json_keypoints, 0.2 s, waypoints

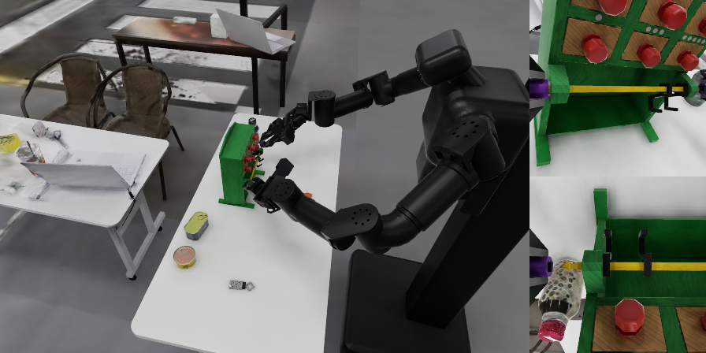R 614 -182 134, 70 13 -70, 71 3 71, 18. L 601 97 136, 59 -56 -57, -71 -3 -71, 18. Camera 330 950 1042, 17 -70 -69, -97 -24 0
{"right": {"points": [530.0, -197.2, 218.2, 600.7, -182.5, 120.5, 627.4, -181.5, 147.3]}, "left": {"points": [529.5, 164.5, 204.8, 587.2, 96.3, 122.5, 614.1, 97.2, 149.4]}}

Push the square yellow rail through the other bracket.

{"right": {"points": [528.5, -190.9, 220.2, 605.6, -176.5, 128.8, 619.7, -175.9, 143.0]}, "left": {"points": [529.4, 164.5, 204.8, 593.5, 96.6, 128.9, 607.7, 97.1, 143.0]}}
